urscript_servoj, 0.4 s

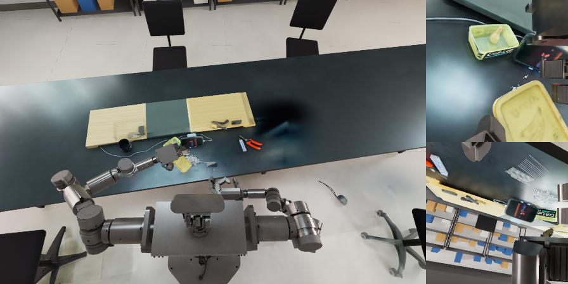R joints -108 62 -147 141 34 -43 58, 302 -132 115, 94 4 -34, -4 -97 -23, 97, tips -59 -39 149, -89 -149 147, -65 -169 144, -6 -90 64. L joints -140 -45 -18 104 33 5 109, 441 161 121, 11 3 -99, 79 -61 7, 65, tips -57 73 135, -75 157 130, -41 159 128, -11 105 33. Camera -94 -28 1317, 47 -3 -88, -2 -100 2
servoj([-1.8892, 1.0787, -2.5708, 2.4545, 0.5997, -0.7419, 1.0114]) # right
rq_move(55) # right
set_thumb([-0.059, -0.039, 0.149]) # right
set_index([-0.089, -0.149, 0.147]) # right
set_middle([-0.065, -0.169, 0.144]) # right
set_ring([-0.006, -0.090, 0.064]) # right
servoj([-2.4454, -0.7922, -0.3063, 1.8092, 0.5722, 0.0948, 1.8951]) # left
rq_move(127) # left
set_thumb([-0.057, 0.073, 0.135]) # left
set_index([-0.075, 0.157, 0.130]) # left
set_middle([-0.041, 0.159, 0.128]) # left
set_ring([-0.011, 0.105, 0.033]) # left

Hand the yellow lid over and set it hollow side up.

servoj([-1.8880, 1.0811, -2.5716, 2.4585, 0.5982, -0.7423, 1.0131]) # right
rq_move(48) # right
set_thumb([-0.059, -0.040, 0.149]) # right
set_index([-0.088, -0.149, 0.147]) # right
set_middle([-0.064, -0.168, 0.144]) # right
servoj([-2.5171, -0.8127, -0.2998, 1.6750, 0.5837, 0.3845, 1.8438]) # left
rq_move(131) # left
set_thumb([-0.057, 0.073, 0.136]) # left
set_ring([-0.011, 0.105, 0.032]) # left
